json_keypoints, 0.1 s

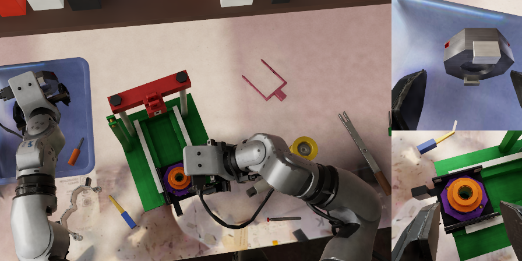R 255 16 93, 1 68 -73, 100 -1 1, 56. L 458 313 42, 75 25 -61, 31 -95 0, 79. Camera 107 22 899, 27 -3 -96, -9 -100 0
{"right": {"points": [252.8, -65.7, 181.1, 216.6, 16.5, 93.0, 292.4, 15.9, 93.9]}, "left": {"points": [367.9, 282.8, 115.5, 473.3, 265.6, 41.6, 442.1, 359.8, 41.9]}}

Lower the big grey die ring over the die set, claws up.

{"right": {"points": [252.8, -65.8, 180.8, 215.7, 16.5, 92.7, 293.2, 15.9, 93.6]}, "left": {"points": [373.2, 278.1, 123.2, 479.7, 258.9, 51.4, 449.8, 353.7, 50.5]}}
